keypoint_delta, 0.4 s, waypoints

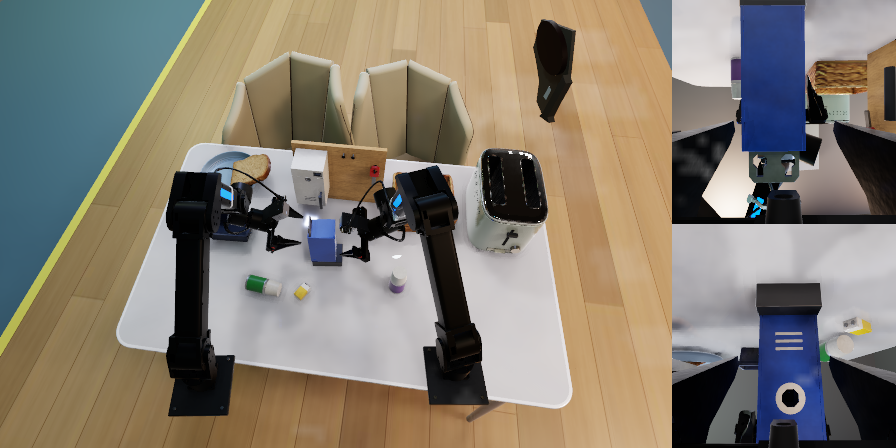R -2 1015 580, -77 64 1, -2 -2 -100, 83. L -133 955 588, 90 43 -1, 2 -1 100, 84. Camera 1101, -2 84 53, 100 3 0

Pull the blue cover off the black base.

R503557503489482506490485497 L500500500500500500500500500
